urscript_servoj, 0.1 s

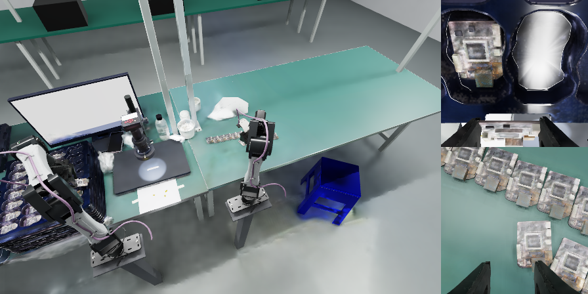R joints -33 95 53 -25 -25 -44, 337 -441 80, 53 16 -83, 29 -96 1, 28. L joints 21 97 96 -92 8 -70, 274 393 215, -1 -14 -99, 100 2 -1, 36. Camera -377 -16 1021, 58 -23 -78, -37 -93 0
servoj([-0.5673, 1.6516, 0.9232, -0.4300, -0.4336, -0.7712]) # right
rq_move(175) # right
servoj([0.3746, 1.6992, 1.6668, -1.5994, 0.1314, -1.2184]) # left
rq_move(154) # left

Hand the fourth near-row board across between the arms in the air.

servoj([-0.5974, 1.7370, 0.9592, -0.4075, -0.4704, -0.8209]) # right
rq_move(171) # right
servoj([0.4091, 1.7457, 1.7332, -1.6145, 0.1176, -1.1819]) # left
rq_move(168) # left
